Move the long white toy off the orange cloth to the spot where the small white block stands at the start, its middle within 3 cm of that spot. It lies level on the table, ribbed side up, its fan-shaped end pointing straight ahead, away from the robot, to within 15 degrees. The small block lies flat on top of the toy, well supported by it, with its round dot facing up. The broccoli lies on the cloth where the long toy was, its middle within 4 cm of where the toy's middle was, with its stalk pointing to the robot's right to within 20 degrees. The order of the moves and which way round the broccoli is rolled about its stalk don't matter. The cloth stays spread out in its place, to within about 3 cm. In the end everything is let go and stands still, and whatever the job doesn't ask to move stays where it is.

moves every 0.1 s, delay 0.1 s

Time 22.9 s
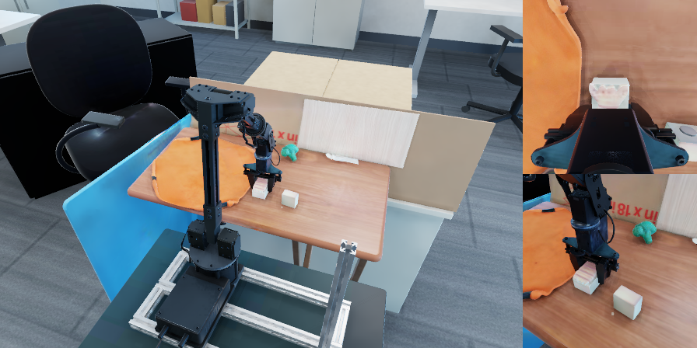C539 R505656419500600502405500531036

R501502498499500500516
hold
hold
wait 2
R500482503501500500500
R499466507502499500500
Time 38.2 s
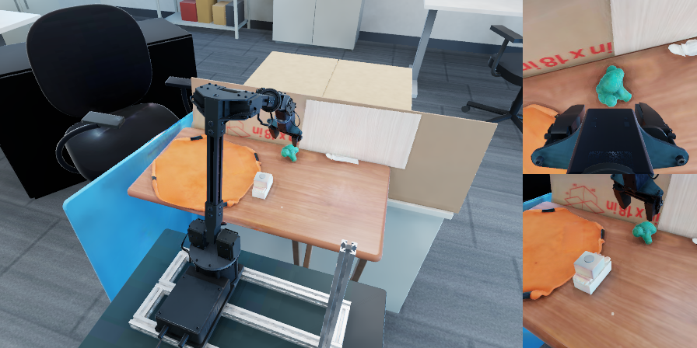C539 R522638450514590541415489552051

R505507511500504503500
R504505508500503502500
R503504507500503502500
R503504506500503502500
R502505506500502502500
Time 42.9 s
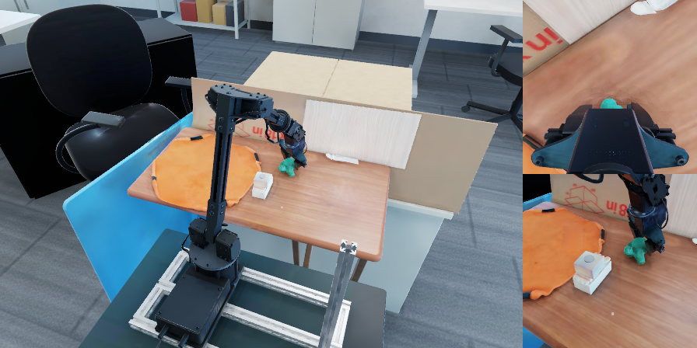C539 R527653443514591539435478573034

R500500500500499500467
R501485498
R503470497500499499490
R485465496500493499490
R467464496501487499490
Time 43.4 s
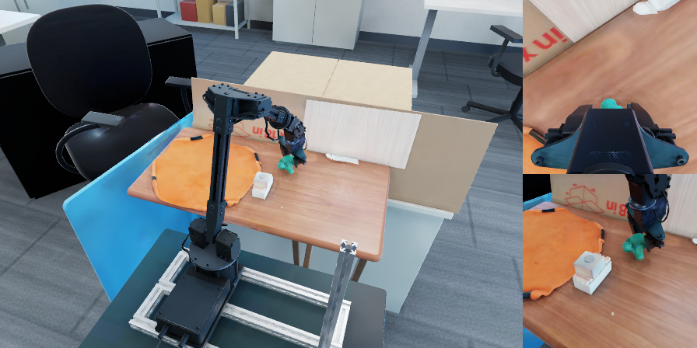C539 R526646442512591539434478572034

R460477496501484500490
R456489497502482499490
R465497497501487499490
R466498495500486500490
R462498494499483500490
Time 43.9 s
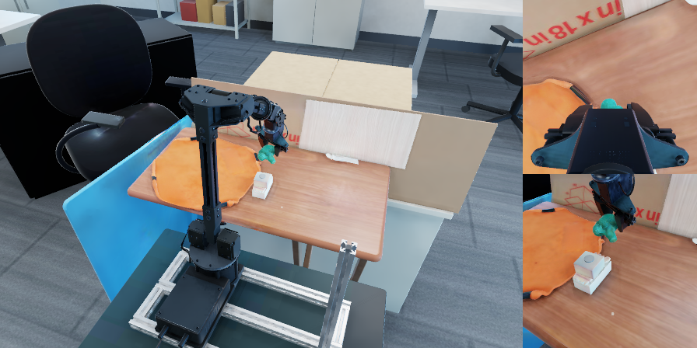C539 R509640441502591542418478553034

R468498494499486500490
R467498495500486500490
R462499495500484500490
R467499495499486500490
R467500496500486500490
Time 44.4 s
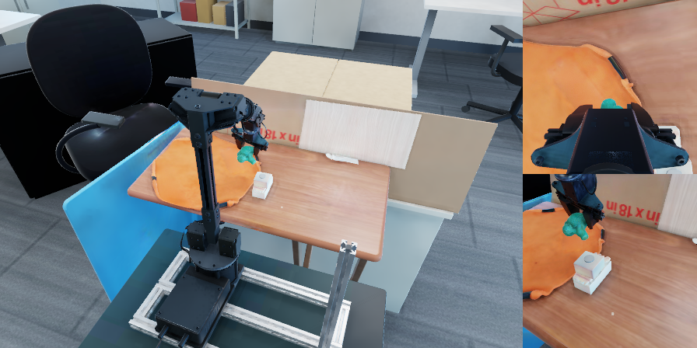C539 R493640440493591542408478533034

R463502496502485500490
R465502496502486499490
R475512496500489499490
R485519496499492499490
R490523495497494500490
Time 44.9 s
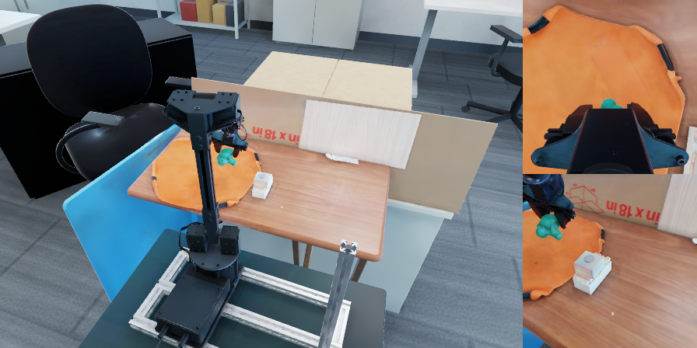C539 R481642439486590542404478515034

R491521495497495500490
R493519495498496500490
R494514495498496500490
R495513495498496500490
R496509497
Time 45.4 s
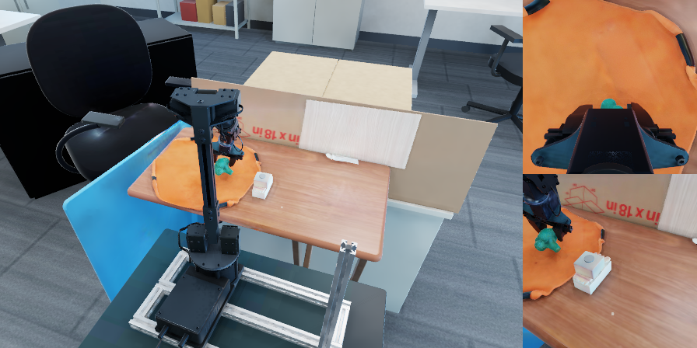C539 R478649438483590539403478509034

R497509496
R499509497
R499510496
R499511496
R499508496
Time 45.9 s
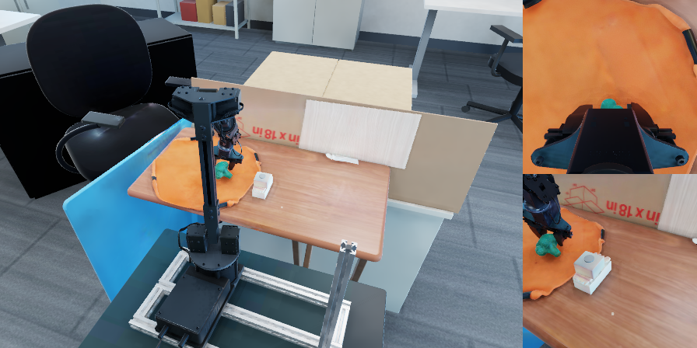C539 R478652438482590539403477509034

R499505496
R499505495
R499504496
R499504496
R499504496
R499504496
R499504496
R499504496
R499504496
R499504496
R499505495
R499504495
R499504496498499500519
R499504496498499500519
R499504496498500499515
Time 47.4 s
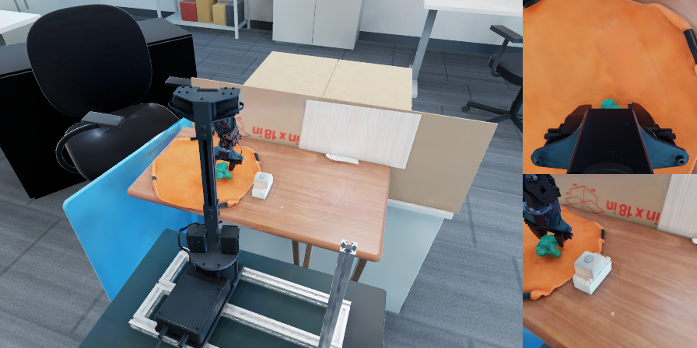C539 R478653438482590539403477509050

R499503496
R499503496
R499503496
R499503496
R501492494500499500500
R504482491501498501500
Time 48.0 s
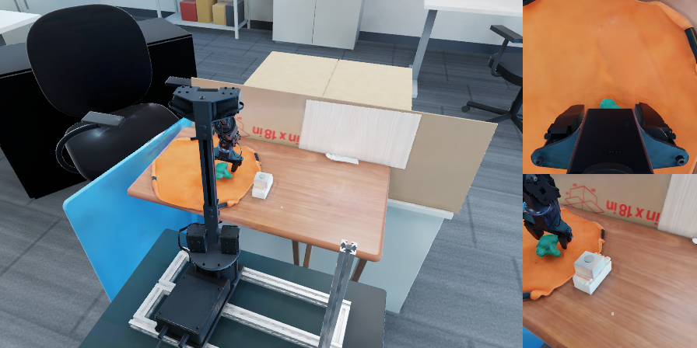C539 R478653438483591538403478508051

R506469493502499500500
R506459496504500499500
R507453498504501499500
R506450500504501500500
R505467502504501500500
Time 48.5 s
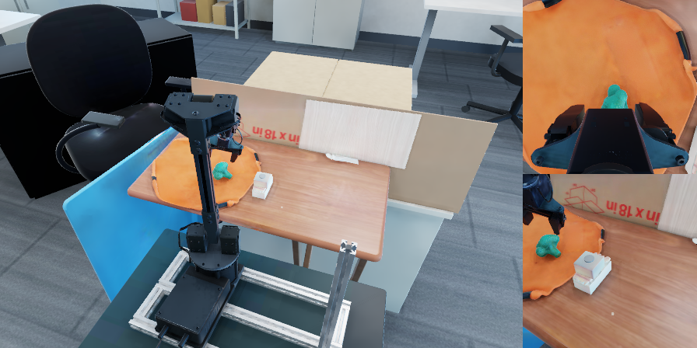C539 R478637434481591538403477505051

R504485501503501499500
R503496500
R502497500
R502496500
R502496500
R502497500
R502497500
R502497500
R502497500
R502497500
R502497500
R502497500
R502497500
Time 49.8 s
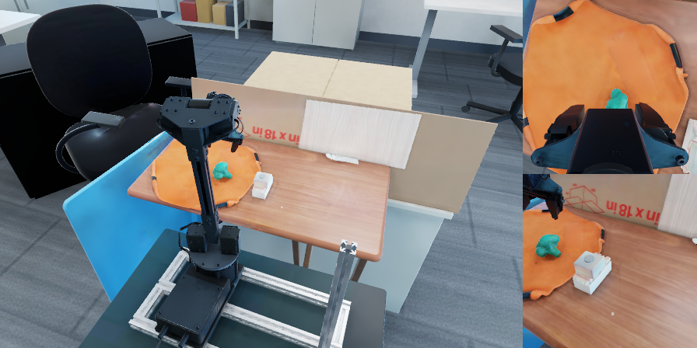C539 R479634434482590540403478505051

R501498501
R500498500
hold
hold
hold
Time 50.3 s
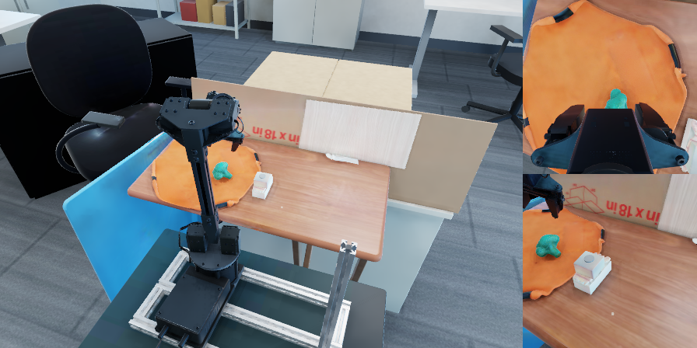C539 R479633434482590540403478506051

hold
hold
hold
hold
hold
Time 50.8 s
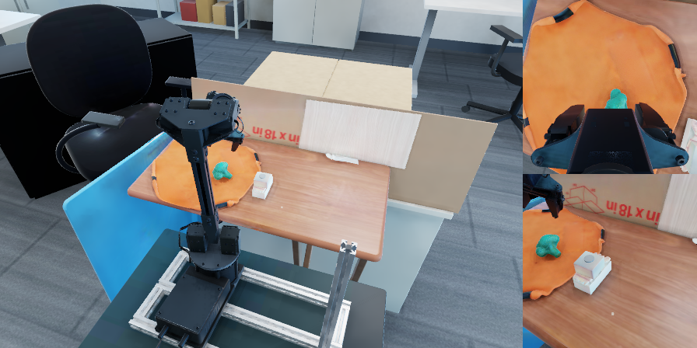C539 R479633434482590540403478506051

done
